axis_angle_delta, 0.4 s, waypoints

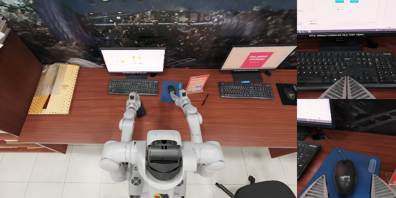R 557 -148 94, 79 18 -58, 22 -98 0, 78. L 529 179 121, 84 -3 -54, -4 -100 0, 0. Camera -140 40 1302, 47 3 -88, 2 -100 -2

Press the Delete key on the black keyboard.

right position: -3.4 -1.1 1.7; rotation: 0.28 -0.96 -0.04 0.6; gripper: 8.0
left position: 4.4 -1.6 -2.1; rotation: 0.38 0.70 0.61 0.2
